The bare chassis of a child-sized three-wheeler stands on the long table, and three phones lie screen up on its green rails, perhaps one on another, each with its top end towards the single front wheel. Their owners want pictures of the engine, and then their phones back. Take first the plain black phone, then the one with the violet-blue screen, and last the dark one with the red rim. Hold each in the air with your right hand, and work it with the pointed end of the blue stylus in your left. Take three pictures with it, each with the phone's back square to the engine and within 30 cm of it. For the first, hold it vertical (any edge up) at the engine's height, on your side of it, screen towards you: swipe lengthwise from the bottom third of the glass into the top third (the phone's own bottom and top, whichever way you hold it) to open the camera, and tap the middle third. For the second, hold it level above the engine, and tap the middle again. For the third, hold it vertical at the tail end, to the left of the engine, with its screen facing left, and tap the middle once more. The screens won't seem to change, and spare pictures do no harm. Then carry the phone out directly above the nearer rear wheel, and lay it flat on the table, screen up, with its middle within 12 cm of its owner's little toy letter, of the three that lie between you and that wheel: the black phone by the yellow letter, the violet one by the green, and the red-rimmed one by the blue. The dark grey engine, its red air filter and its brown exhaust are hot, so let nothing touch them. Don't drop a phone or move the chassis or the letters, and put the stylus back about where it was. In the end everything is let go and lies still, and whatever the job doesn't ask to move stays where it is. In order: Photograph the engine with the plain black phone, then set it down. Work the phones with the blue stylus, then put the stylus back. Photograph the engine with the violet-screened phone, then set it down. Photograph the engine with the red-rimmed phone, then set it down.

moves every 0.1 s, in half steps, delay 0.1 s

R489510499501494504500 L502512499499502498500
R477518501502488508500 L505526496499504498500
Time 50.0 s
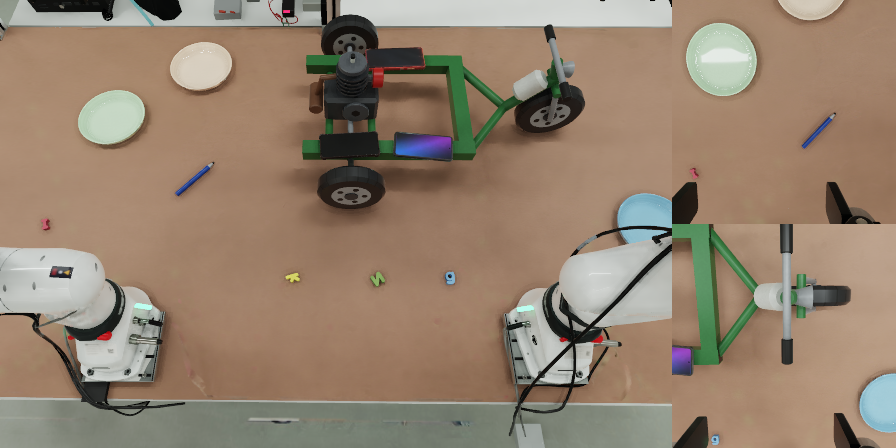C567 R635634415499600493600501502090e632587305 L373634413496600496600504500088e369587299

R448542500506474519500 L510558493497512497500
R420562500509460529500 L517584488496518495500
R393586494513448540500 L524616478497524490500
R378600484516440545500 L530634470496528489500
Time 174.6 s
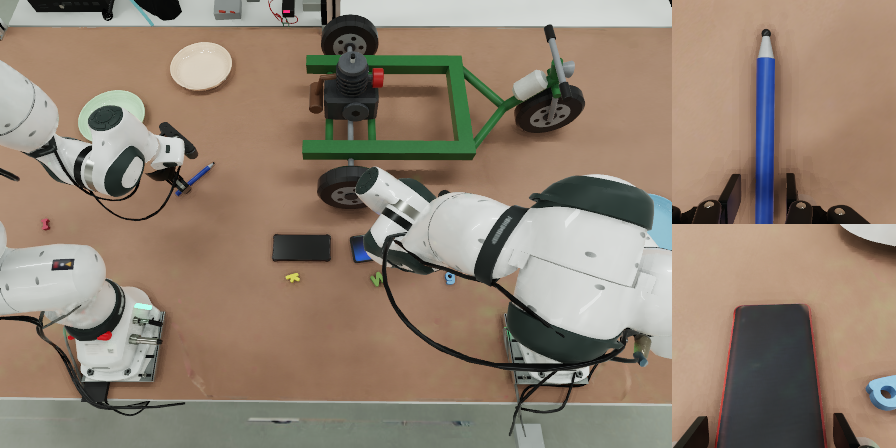C567 R577756340566574487481500402089e573612281 L392755382507599509575501434035e369593322

R489464504 L500470500
R482446503 L500450500
R478412503 L494414500500500500521
R473384502 L487384498503502501521
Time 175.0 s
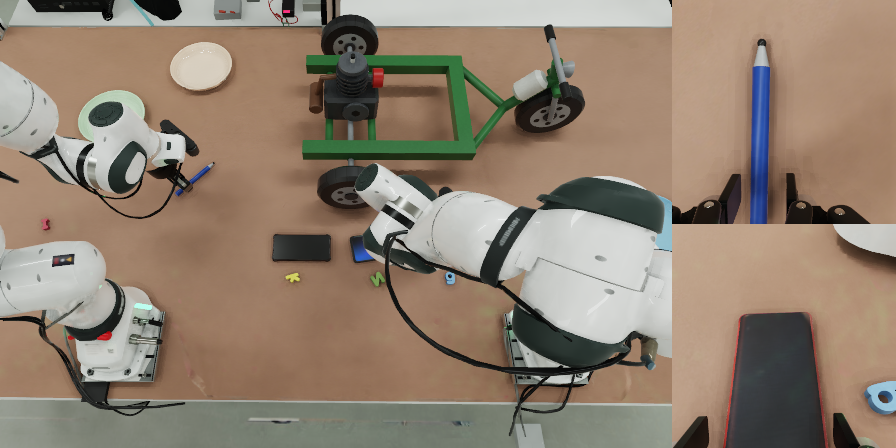C567 R577751341567573487482500402089e575610281 L394752382508599508576499435035e371592317

R473368500 L484364497503502503540
R475364493e589432491 L484354497505502503540
R478388490e574448487 L491376497507502502532
R481414491 L497404497506502500524
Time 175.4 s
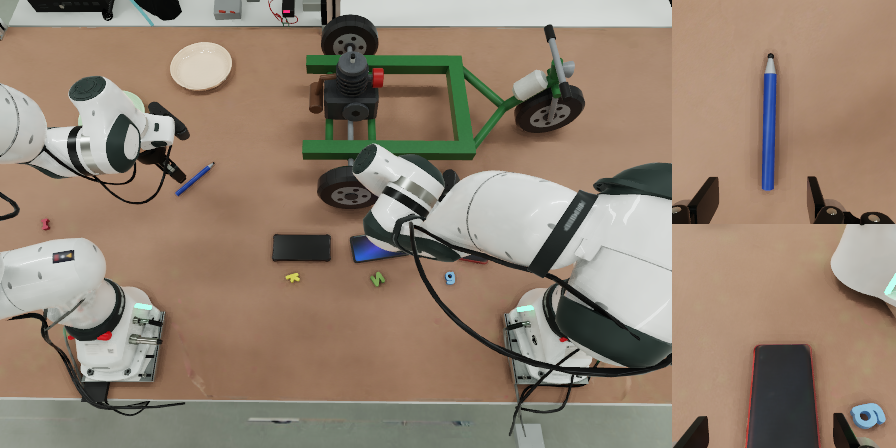C567 R575733342567573487483499402089e585602280 L392735382507600506576499435070e378588296

R484450495 L499446496506504498512
R485476498506500500500 L501478496
R485488500508500500500e499504484 L503498495500502494500
R486492502508500500500 L503506495500502494500
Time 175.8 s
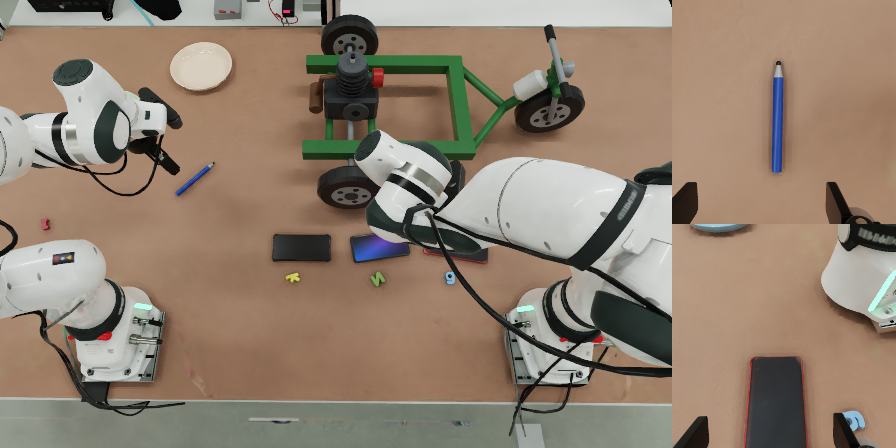C567 R575725341566574485482497402089e591598280 L392725382504600509576503435088e381588281

R484492503508500500500 L503508495500502494500
R484492503508500500500 L503508497
R485494505508500500500 L501506497
R487494506506500500500 L500504500
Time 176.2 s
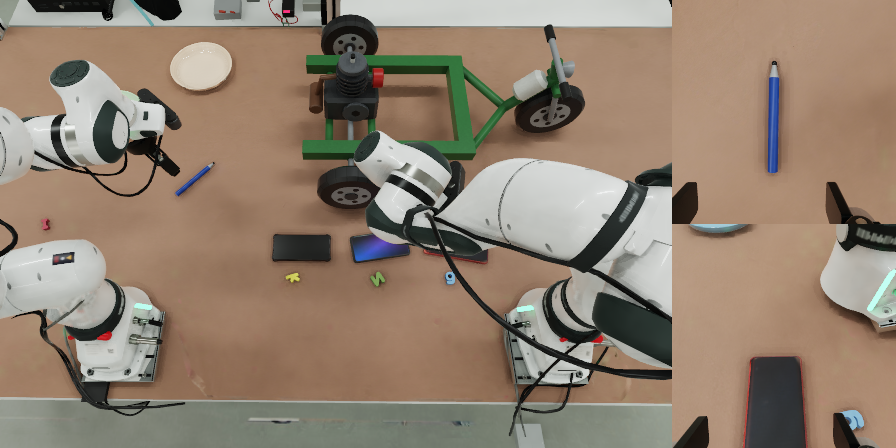C567 R574725340566574486482498402089e591598279 L392725381507599508576500435088e381588281

R490496507
R494498508
R499498509
R500500506
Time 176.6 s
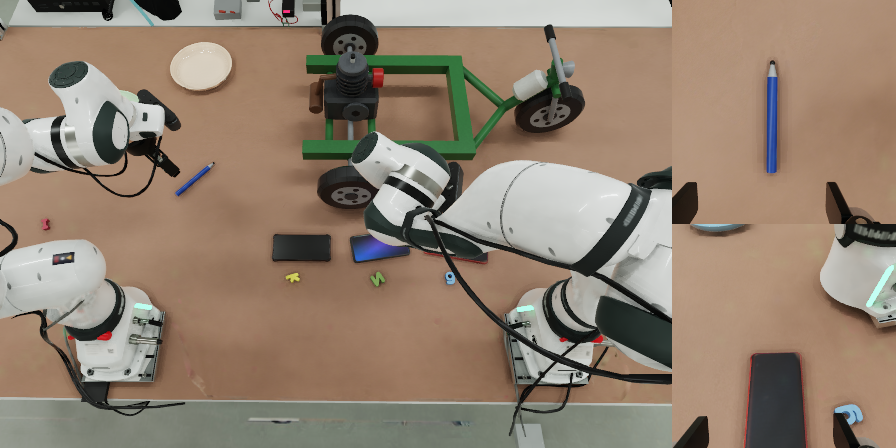C567 R573724340566574487482499402089e592598279 L392725381507599508575500434088e381588281

R502500506
hold
hold
hold
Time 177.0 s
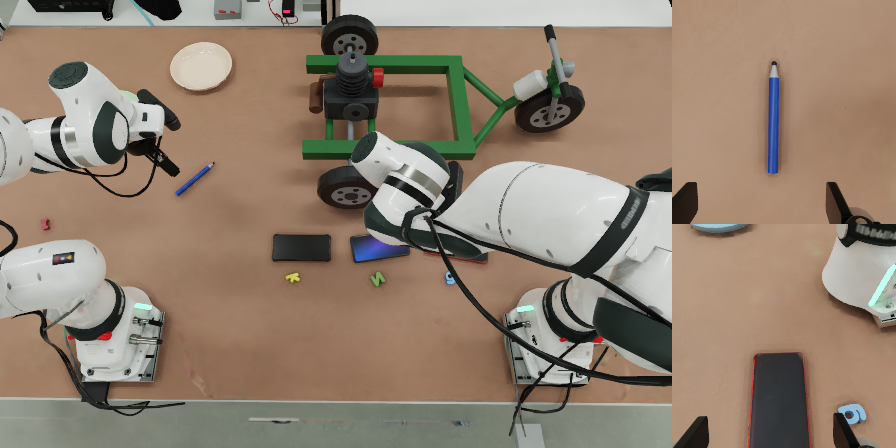C567 R573724341566574488482501402089e591598278 L392725381507599509575501434088e381588281

hold
R499502496
R498502494
R498502494
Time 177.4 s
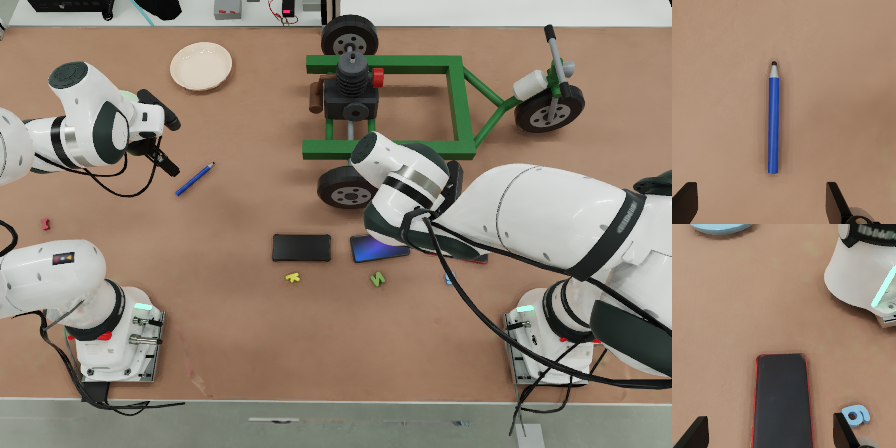C567 R573724342566574489482501402089e591598277 L392725381507599509575501434088e381588281

R498502494
R498502494
R496502495
R497502497
R497502497
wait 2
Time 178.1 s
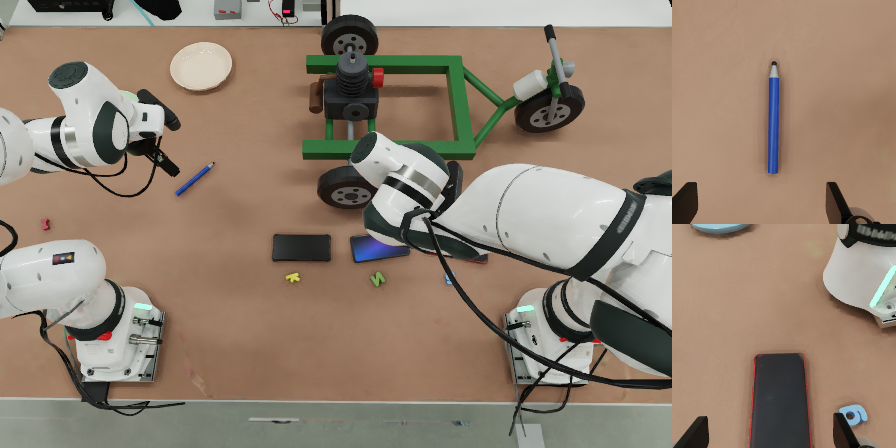C567 R573724341566574488482500402089e591598277 L392725381507599509575501434088e381588281

hold
hold
hold
hold
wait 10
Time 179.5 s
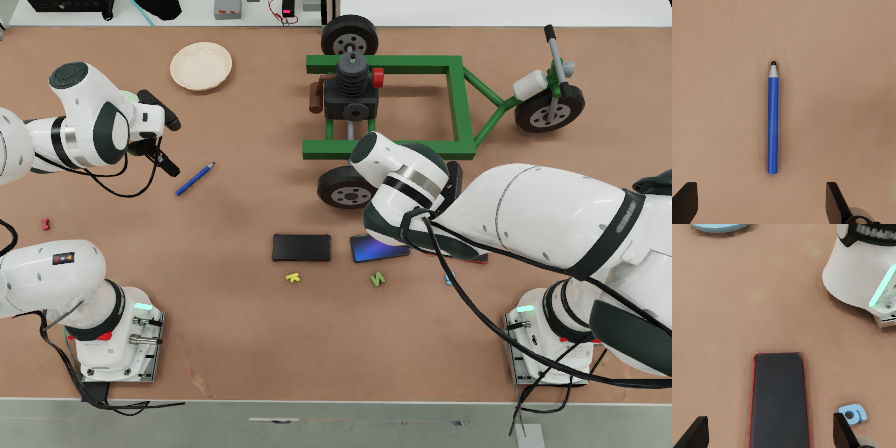C567 R573725341566574488482500402089e590599278 L392726381507599509575500434088e381588281

done
